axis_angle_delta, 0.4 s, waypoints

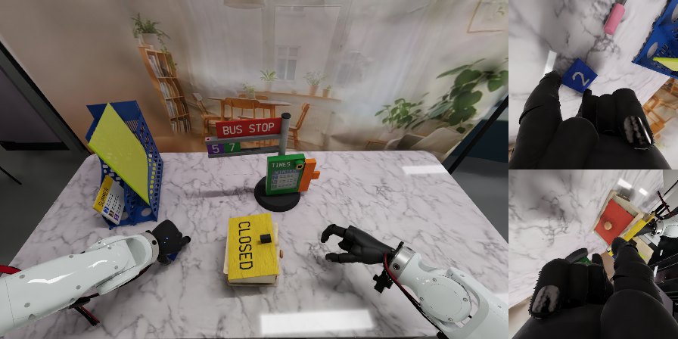R 339 -207 125, -3 97 -24, -98 2 17, 38, tips 12 -113 201, 16 -163 199, -3 -121 122, 12 -123 89, 27 -118 103. L 386 256 18, -3 8 -100, 96 -27 -5, 57, tips -29 99 222, -29 166 205, -22 118 121, -8 119 114, 8 117 107. Camera 90 -12 704, 68 0 -73, 0 -100 0

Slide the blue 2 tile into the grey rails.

right position: 0.0 0.0 0.0; rotation: -0.33 -0.29 -0.90 0.1; gripper: 4.0; thumb: 0.0 0.0 0.0
left position: 0.0 0.0 -0.6; rotation: 0.08 0.99 0.09 0.1; gripper: 4.6; thumb: 0.6 0.6 -0.1; index: 0.3 -0.4 -0.1; middle: 0.0 0.0 0.0
